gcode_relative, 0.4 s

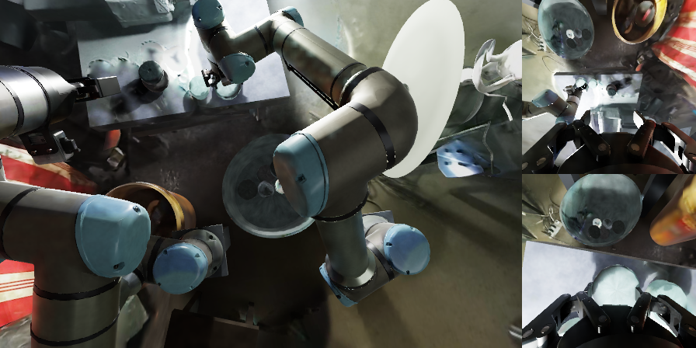R 552 143 481, -11 -3 -99, -24 97 0, 81. L 368 360 902, 49 3 -87, -5 100 0, 87. Camera 132 69 1369, 12 -1 -99, -8 -100 0

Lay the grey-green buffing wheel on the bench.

T1 G91 G1 X0.5 Y0.1 Z1.5 A0.0 B0.0 C0.0 S87.6
T2 G91 G1 X0.0 Y0.0 Z0.0 A0.0 B0.0 C0.0 S87.5
